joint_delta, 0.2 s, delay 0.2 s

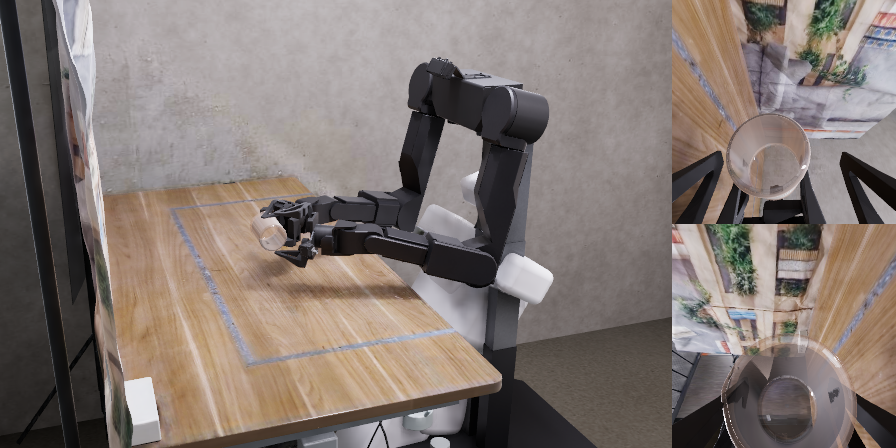R joints -16 -2 13 -87 -91 -13 16, 550 -30 134, 87 50 -1, -1 0 -100, 68. L joints 15 -3 -18 91 98 14 -12, 534 30 145, 86 -52 1, -1 1 100, 99. Camera 1004 1677 791, -33 -88 -34, -94 35 0

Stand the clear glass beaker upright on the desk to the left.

R484504571511520503455460 L415395586595574513442501
